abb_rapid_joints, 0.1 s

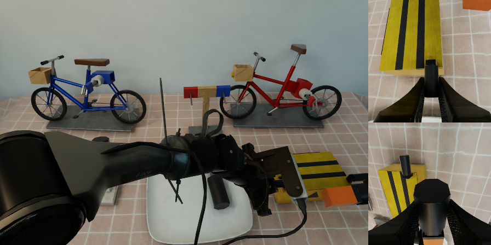R joints -21 69 -41 15 56 58, 224 -331 136, 27 12 -95, -96 -6 -28, 36. L joints -52 120 -82 -46 21 76, 279 -163 68, 19 -63 -75, -98 -6 -20, 16. Camera 15 16 541, 70 1 -72, 0 -100 -2
T_ROB_R: MoveAbsJ [-21.0,68.7,-41.4,15.0,55.9,58.1], vmax, fine, tool0;
T_ROB_R: g_MoveTo 35.8;
T_ROB_L: MoveAbsJ [-51.7,120.3,-82.1,-46.4,20.7,76.3], vmax, fine, tool0;
T_ROB_L: g_MoveTo 16.4;

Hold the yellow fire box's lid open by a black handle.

T_ROB_R: g_MoveTo 0.0;
T_ROB_L: MoveAbsJ [-51.8,120.3,-82.1,-46.2,20.7,76.2], vmax, fine, tool0;
T_ROB_L: g_MoveTo 0.0;
